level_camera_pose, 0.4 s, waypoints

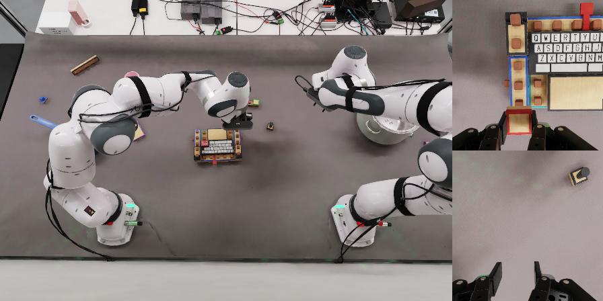R 408 1041 587, 0 100 0, -74 0 68, 44. L 35 1107 529, 1 100 -1, -100 1 -4, 31. Camera 1214, -1 94 34, 100 1 0
R602760397500600500426500568044 L509777382501600499400501496031

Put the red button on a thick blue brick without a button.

R602760397500600500426500568043 L509779382500600499400500495000
